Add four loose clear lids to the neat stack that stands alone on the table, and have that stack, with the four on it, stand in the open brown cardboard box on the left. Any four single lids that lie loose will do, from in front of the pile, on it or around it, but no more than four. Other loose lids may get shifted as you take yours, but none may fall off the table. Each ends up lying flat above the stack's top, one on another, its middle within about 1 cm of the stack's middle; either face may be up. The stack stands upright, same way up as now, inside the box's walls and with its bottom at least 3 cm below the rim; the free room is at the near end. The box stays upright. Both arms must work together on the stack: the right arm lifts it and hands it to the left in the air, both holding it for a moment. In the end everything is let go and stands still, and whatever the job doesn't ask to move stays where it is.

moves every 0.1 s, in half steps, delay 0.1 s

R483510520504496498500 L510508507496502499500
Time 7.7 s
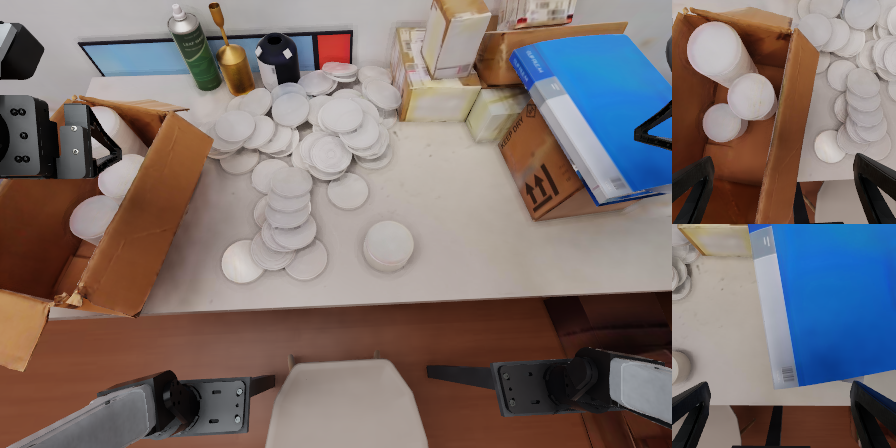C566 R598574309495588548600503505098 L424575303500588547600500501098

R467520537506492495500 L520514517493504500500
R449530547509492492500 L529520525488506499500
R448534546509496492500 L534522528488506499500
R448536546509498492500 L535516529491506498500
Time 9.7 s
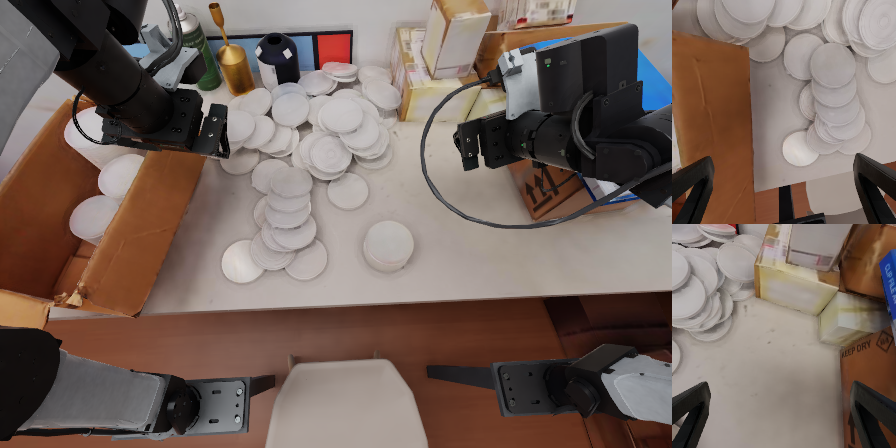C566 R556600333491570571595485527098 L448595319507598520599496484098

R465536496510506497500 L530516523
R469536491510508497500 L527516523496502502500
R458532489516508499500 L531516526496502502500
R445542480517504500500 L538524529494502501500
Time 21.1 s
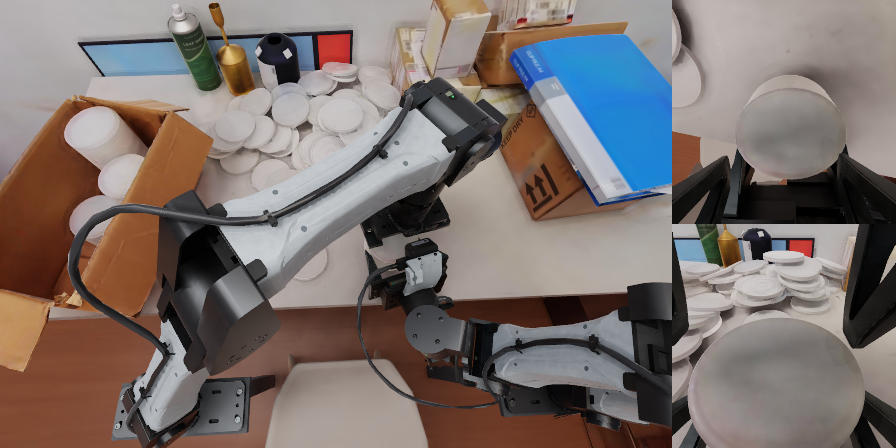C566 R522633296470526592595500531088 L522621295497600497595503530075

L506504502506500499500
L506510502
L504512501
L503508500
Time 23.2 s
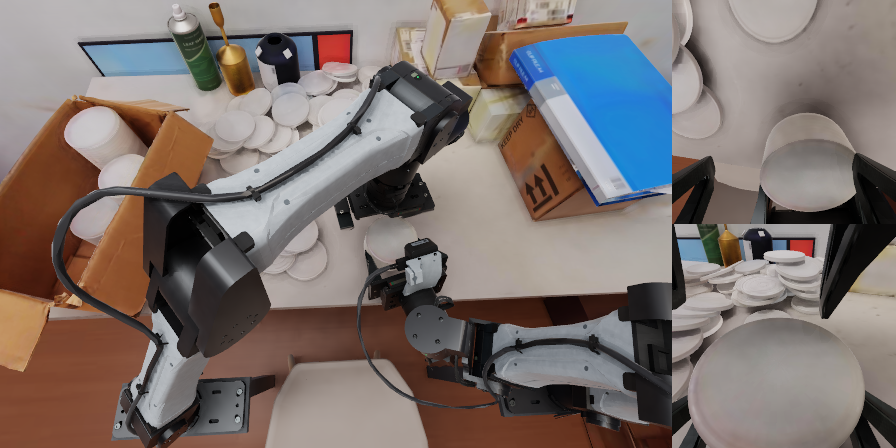C566 R522634296469526592595500532088 L512622306496600498598504522097

L453466539500534490500
L442472546497536490500
L454472538499528492500
L457484537500528490500
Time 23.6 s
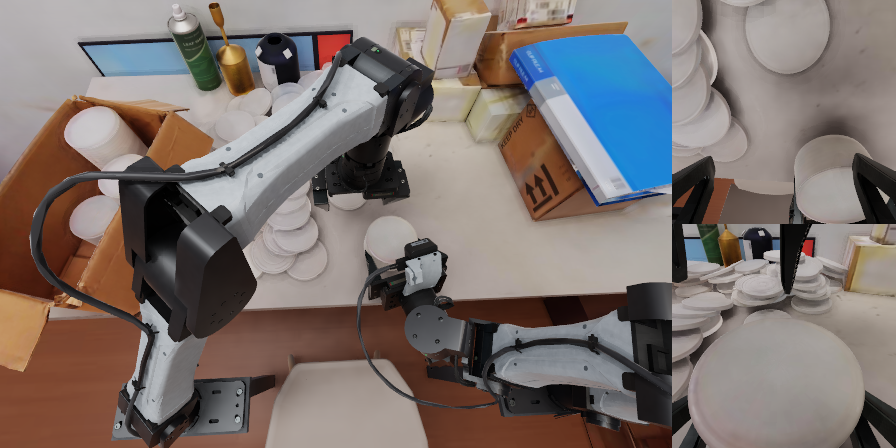C566 R522634296469526592595500532088 L504622313497600496599504510097

L459496541500530490500
L451506545498534489500
L458504536499526492500
L456512535498526493500
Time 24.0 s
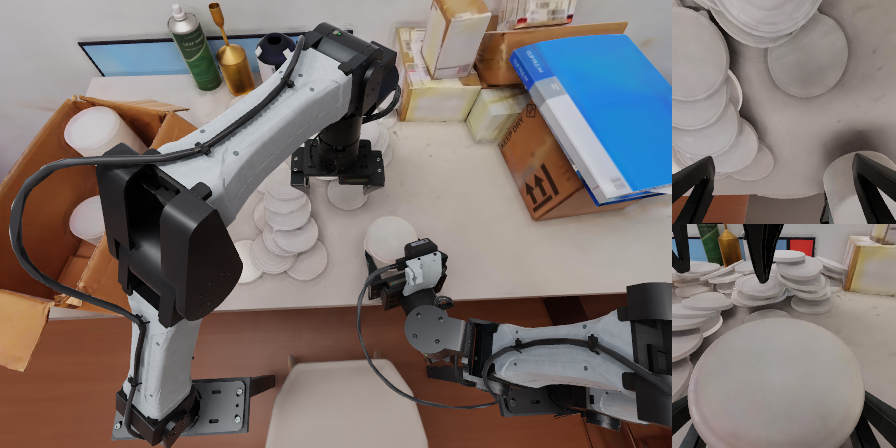C566 R522634296469526592595500532088 L497623319498600496600502500097

L455520539498528493500
L451530545496532492500
L459528534495526494500
L459534531492526497500
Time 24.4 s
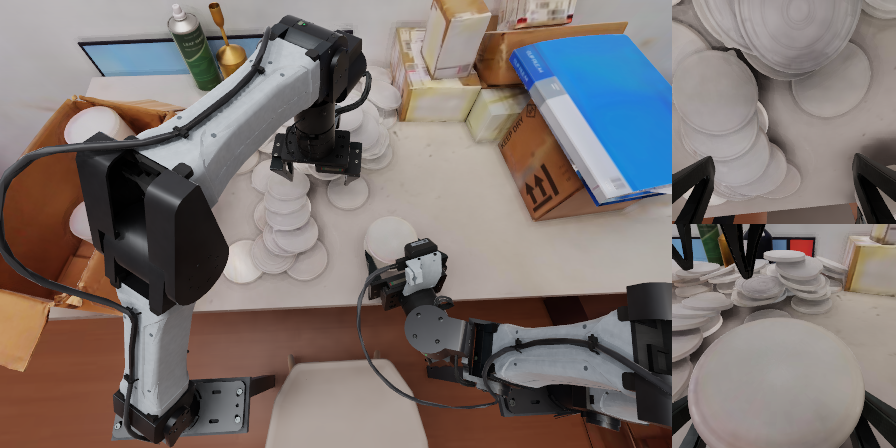C566 R522634296469526592595500532088 L488626327500600497599500489097

L464534531492526494500
L467534533495526494500
L469526537496522492500
L476516532499518492500
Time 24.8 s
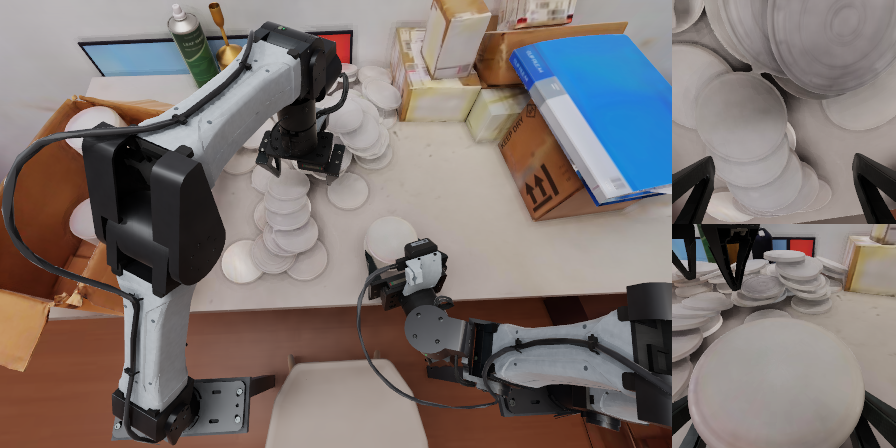C566 R522634296469526592595500532088 L482632330499600493598500479097

L485510529499518492500
L489504527502516491500
L493502525502512491500
L493502522502510491500
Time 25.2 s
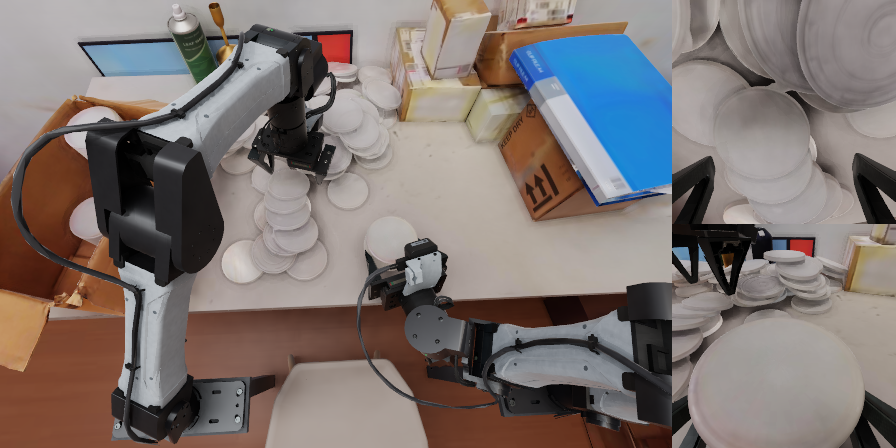C566 R522634296469526592595500532088 L479634333499600492597499474097

L493502525502510491500
L493502525502510491500
L493502525502508491500
L497500520502506491500
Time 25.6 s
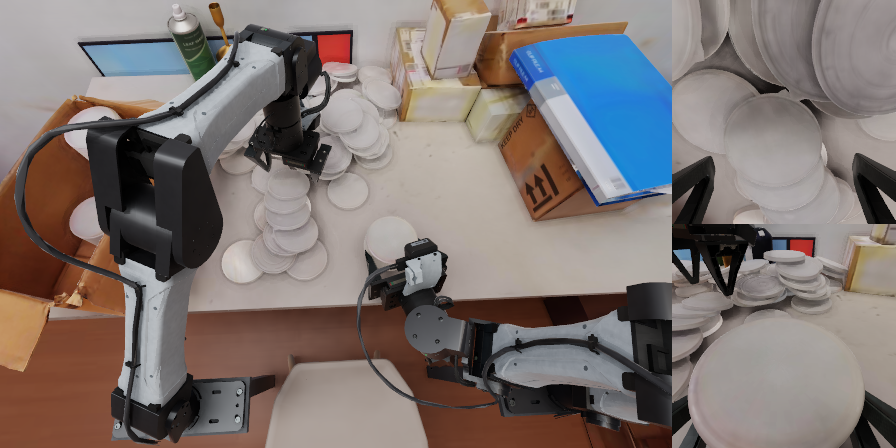C566 R522634296469526592595500532087 L477636335499600492596499471097

L501496518502506491500
L505494516502504491500
L505494514502504491500
L504496511500504493500
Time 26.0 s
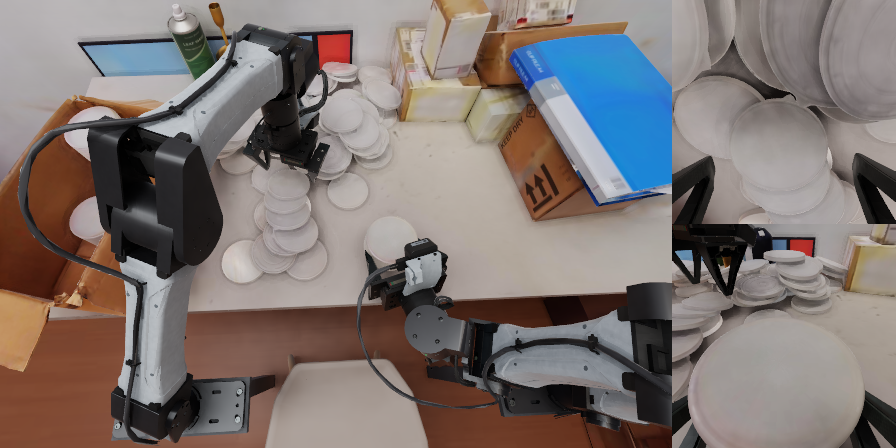C566 R522634296469526592595500532087 L476636336499600492595499469097

L504496511500502493500
L503496510500502493500
L502498504
hold
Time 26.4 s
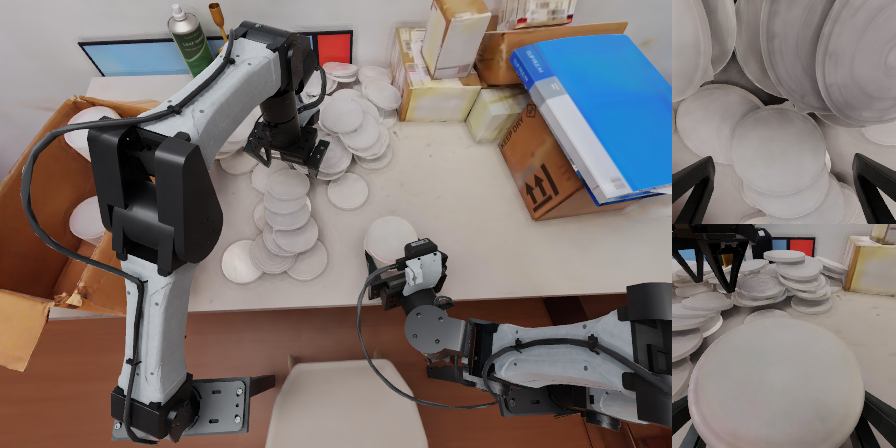C566 R522634296469526592595500532087 L476635337502600493595496469097

hold
hold
hold
hold
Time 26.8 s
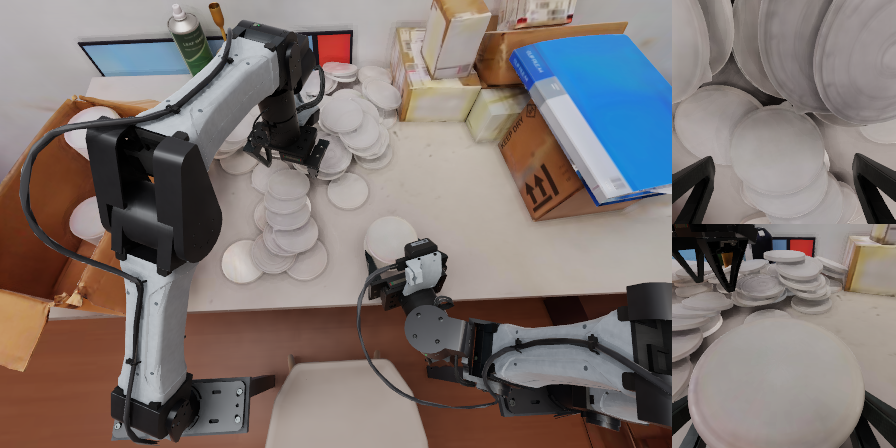C566 R522634296469526592595500532087 L477635337503600493595495468097

L495510494498492503500
L491518488495486504500
L488528483491484506500
L486534479488484506500
L487536480488484506500
L487534480491486506500
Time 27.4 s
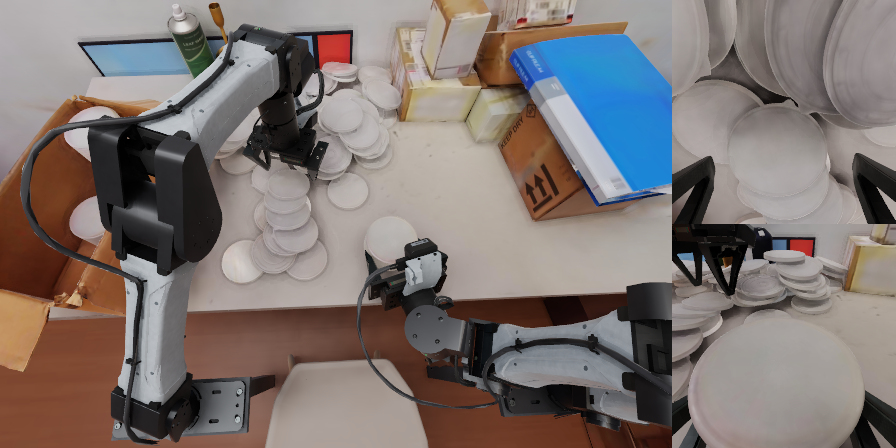C566 R522634296469526592595500532087 L476637336502600491596495472097

L489534482491488506500
L490530483491492506500
L492530484491492506500
L490530483491494506500
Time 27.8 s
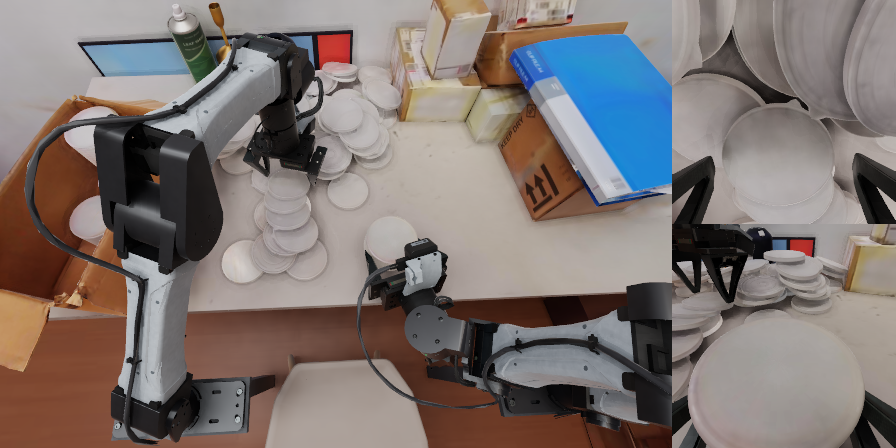C566 R522634296469526592595500532087 L476640335501599488597496475097

L490526483491494506500
L491520486492494504500
L492516487495494504500
L493514490495494504500
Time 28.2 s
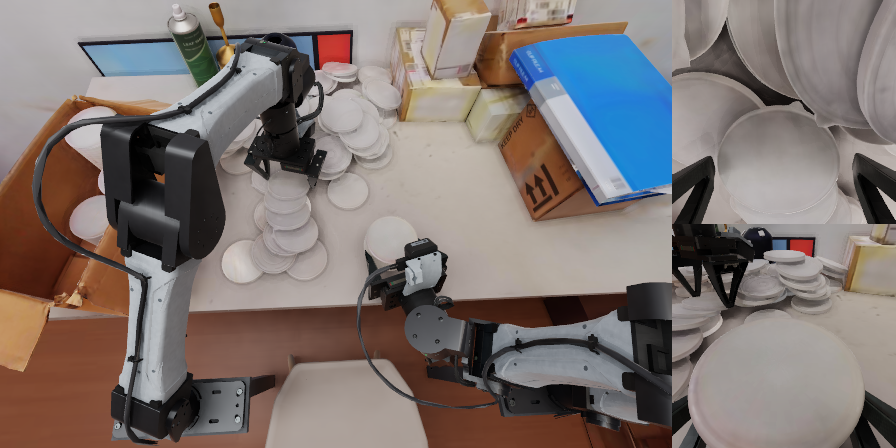C566 R522634296469526592595500532087 L475642334501599486597496476097

L491514488495494504500
L493512490495494504500
L493512490495496504500
L495508494
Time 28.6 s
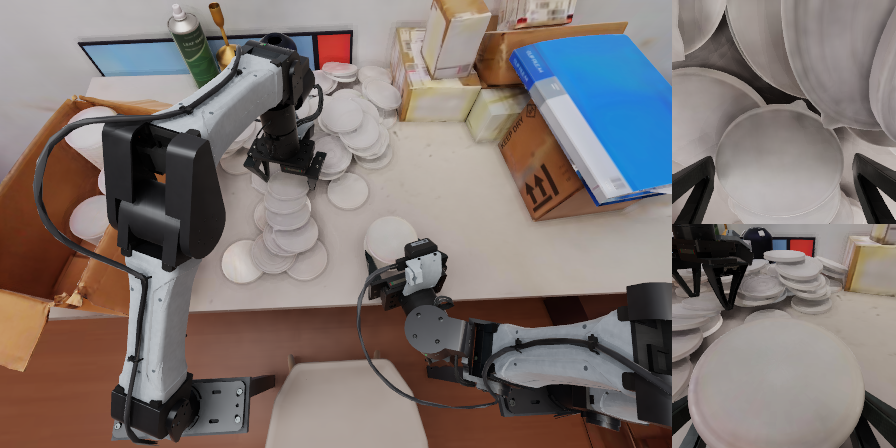C566 R522634296469526592595500532087 L475643333500599485597496477097

L496504495
hold
hold
hold
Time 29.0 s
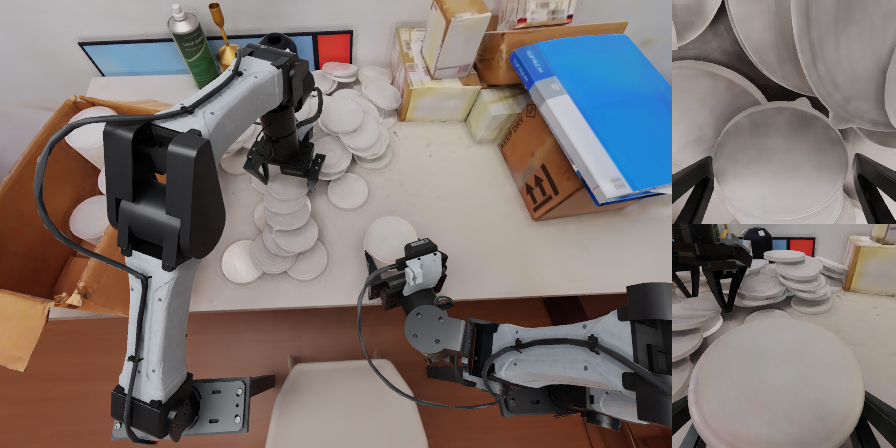C566 R522634296469526592595500532087 L475643333500599484598497478097

L499500502500500500493
L500500500500500500493
hold
hold
hold
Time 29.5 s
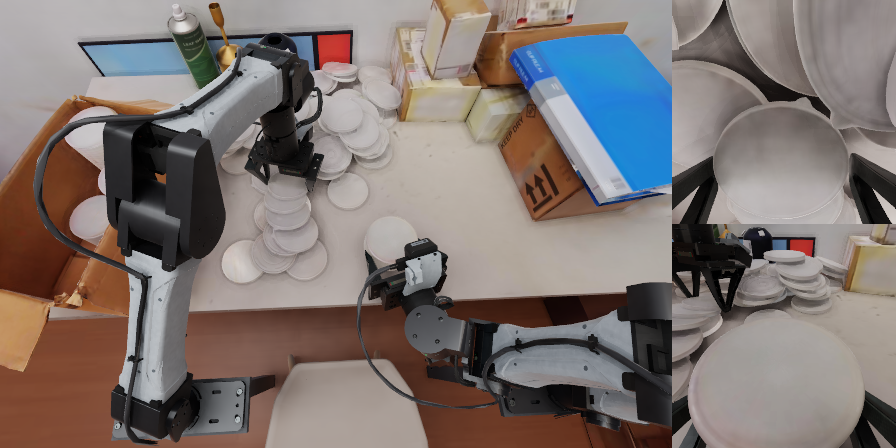C566 R522634296469526592595500532087 L475644333500599484598497478091

hold
L500500500500500500484
L500500500500500500484
L500500500500500500491
L500500500500500500492
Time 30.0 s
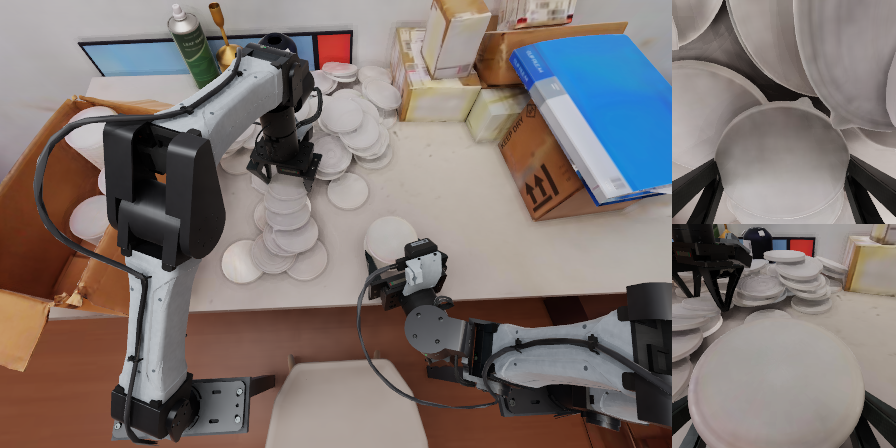C566 R522634296469526592595500532087 L475644333500599484598497478084

L500500500500500500492
L501476488
L504450478
L522416461503494500490
L542384451511486498490
L563376457520478497490
L577386461522472497490
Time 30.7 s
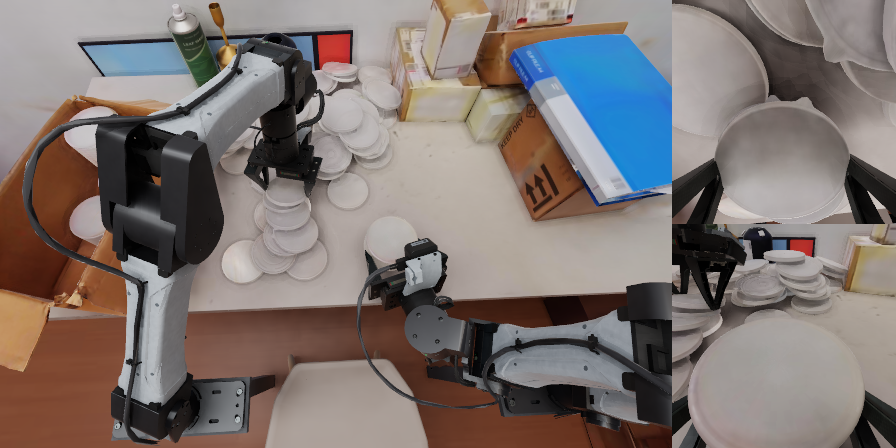C566 R522634296469526592595500532087 L476637326498598480598499483084

L577408461520468497490
L553436473514474498490
L551436473514472498490
L556424470517468498490
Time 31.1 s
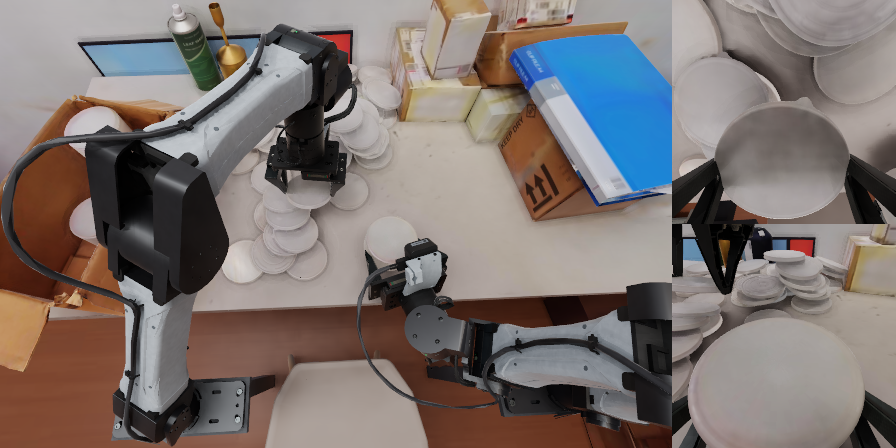C566 R522634296469526592595500532087 L487629320498599485600501494084

L568412466521464496490
L559416479520474493490
L559418479523474493490
L562424472522474494490
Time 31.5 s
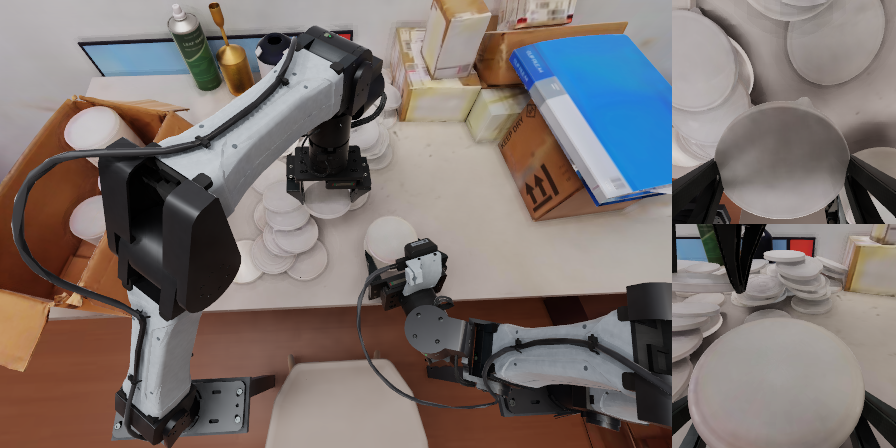C566 R522634296469526592595500532087 L496624314497599487600504509084

L568422464522472494490
L556426472520480493490
L554436468520482490490
L556444462520482490490
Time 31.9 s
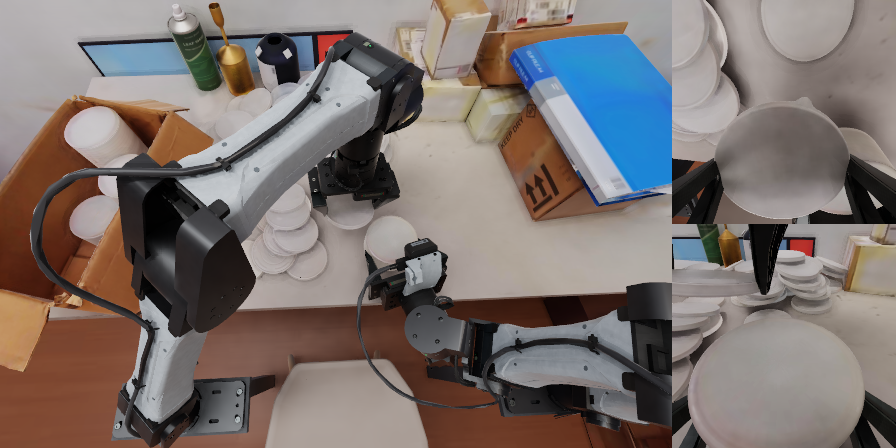C566 R522634296469526592595500532087 L506621307496599490598505518084

L561448453519482492490
L549456459515488494490
L546464459512488494490
L545466464513488492490
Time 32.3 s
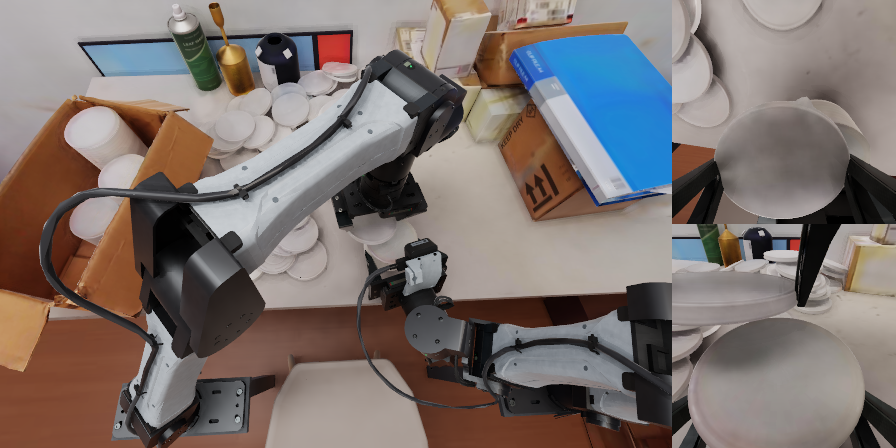C566 R522634296469526592595500532087 L514620300497600493597505524084

L544468465513486492490
L540468467512490494490
L529480482510492493490
L520488497509494494490
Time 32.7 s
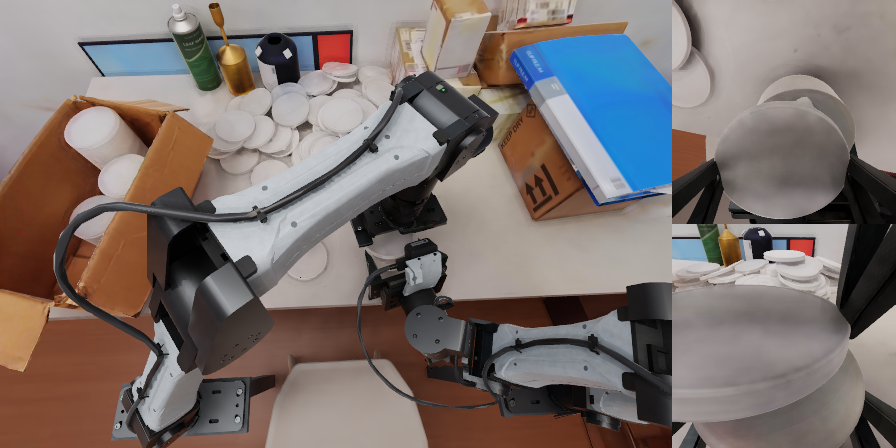C566 R522634296469526592595500532087 L521620295498600495596503529084

L513494502508496496490
L508494499507500498490
L508500499507502498490
L508502499
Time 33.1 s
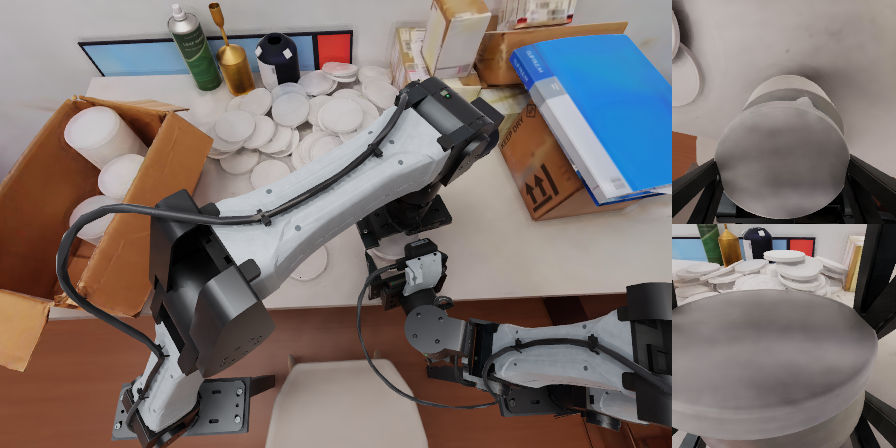C566 R522634296469526592595500532087 L522621296499600497595502531084

L508502499
L508502499
L508504499503502500490
L507500498
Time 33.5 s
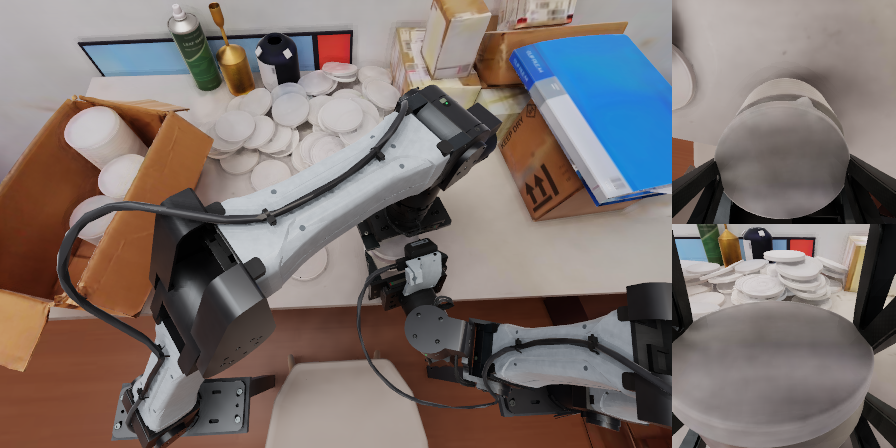C566 R522634296469526592595500532087 L522623296500600497595501531084

L507498498
L507496498
L507496498
L507496498
L507496498
L506496499
L504496501
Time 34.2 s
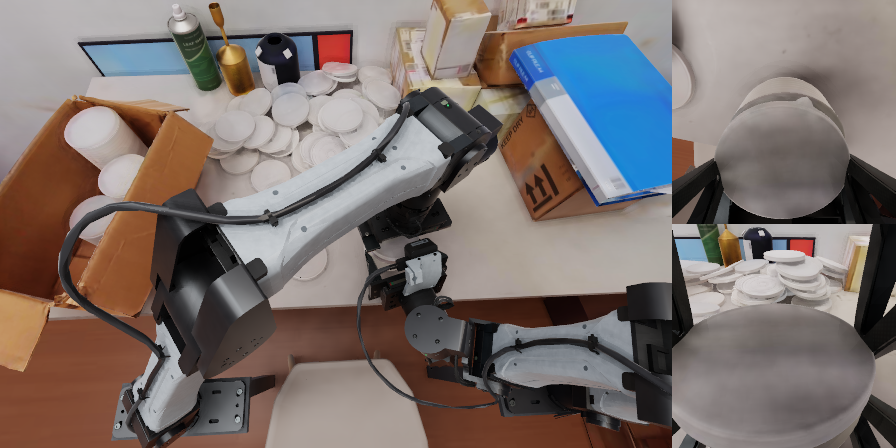C566 R522634296469526592595500532087 L523623295499600498595501531084

L503496502
L503498502
L503496502
hold
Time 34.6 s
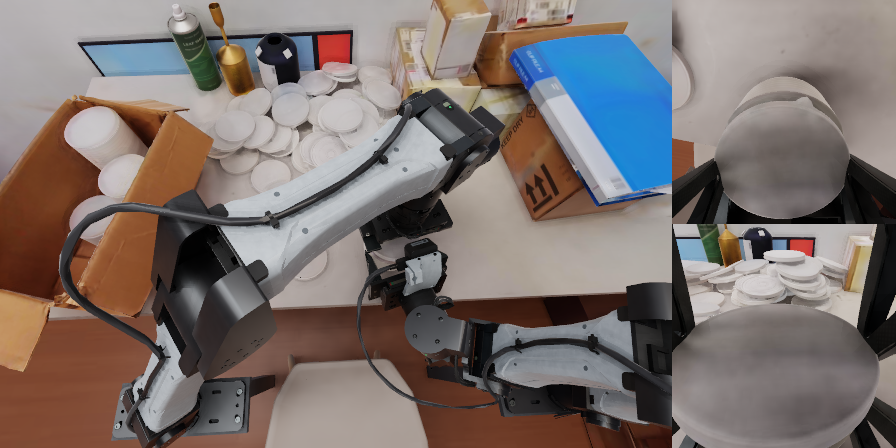C566 R522634296469526592595500532087 L523623296499600498595501530084

hold
hold
hold
hold
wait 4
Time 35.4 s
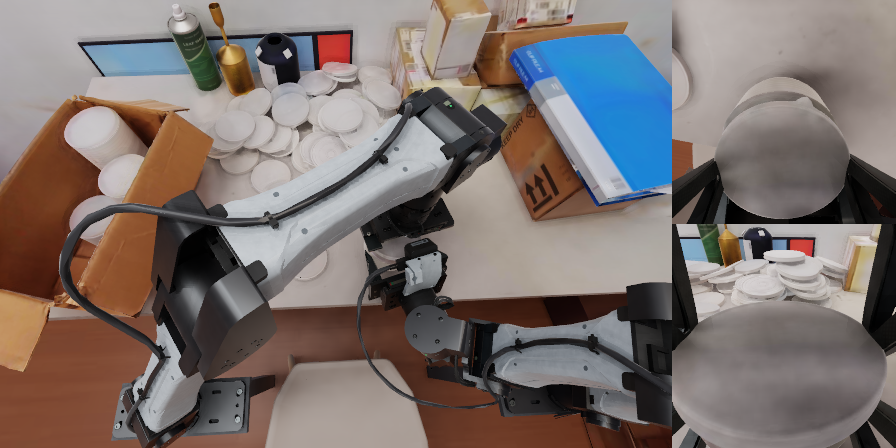C566 R522634296469526592595500532087 L523623296500600499595500530084

hold
L498502499500500500515
L498502499500500500515
L498502499499500502510
hold
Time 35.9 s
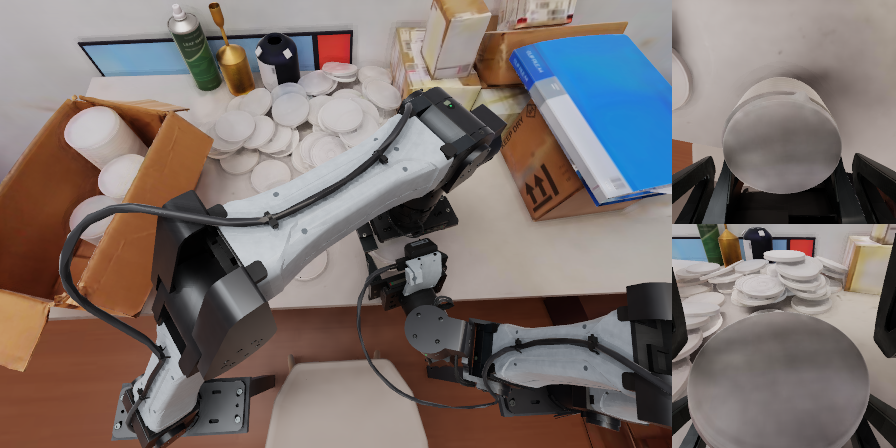C566 R522634296469526592595500532087 L523623296500600499595500530097

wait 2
L498474503504500495500
L496446505506500492500
L473442522503500492500
L449446537500500493500
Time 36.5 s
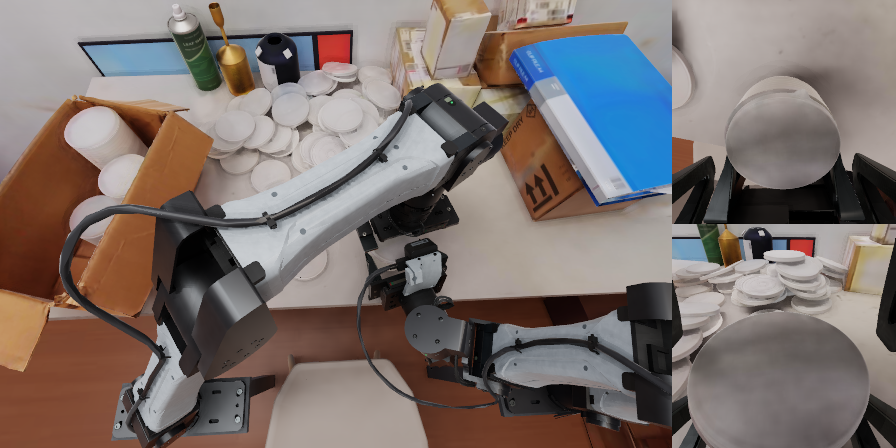C566 R522634296469526592595500532087 L523620296500600499595500530097

L432454546496502495500
L423458552495504494500
L428464548494506491500
L429470544493508492500
